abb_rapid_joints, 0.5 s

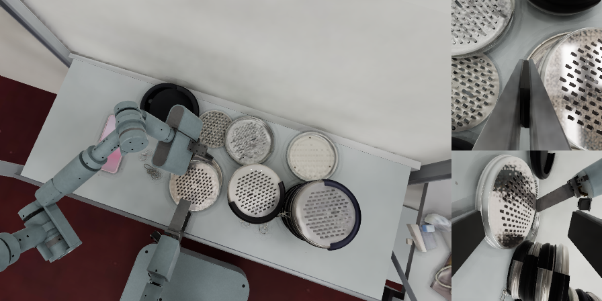R joints 125 -107 -150 -86 -78 63 -18, 323 58 59, 95 0 -31, 31 -1 95, 88. L joints -151 -97 127 -98 -30 96 43, 481 50 43, 0 -50 -87, -100 0 -1, 0. Camera 357 -43 914, 18 5 -98, 31 -95 0
T_ROB_R: MoveAbsJ [125.3,-106.7,-149.7,-85.6,-78.3,63.2,-18.2], vmax, fine, tool0;
T_ROB_R: g_MoveTo 88.0;
T_ROB_L: MoveAbsJ [-150.5,-96.5,127.0,-97.5,-30.3,96.3,42.7], vmax, fine, tool0;
T_ROB_L: g_MoveTo 0.0;

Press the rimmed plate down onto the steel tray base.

T_ROB_R: MoveAbsJ [126.0,-107.1,-149.0,-85.7,-77.5,62.8,-19.1], vmax, fine, tool0;
T_ROB_L: MoveAbsJ [-149.8,-96.5,127.1,-98.7,-30.0,97.0,42.2], vmax, fine, tool0;
